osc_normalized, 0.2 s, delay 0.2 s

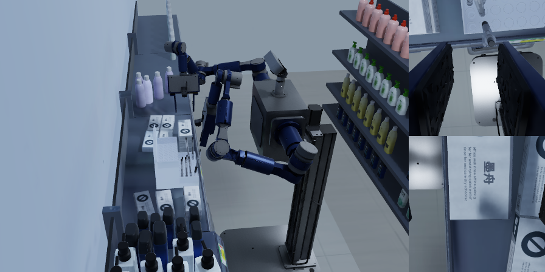R 410 -211 178, 0 26 -97, 100 0 0, 80. L 353 151 229, 20 2 -98, -8 -100 -4, 25. Camera 490 1562 1227, -8 -82 -56, -99 10 0

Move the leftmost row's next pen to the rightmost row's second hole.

done
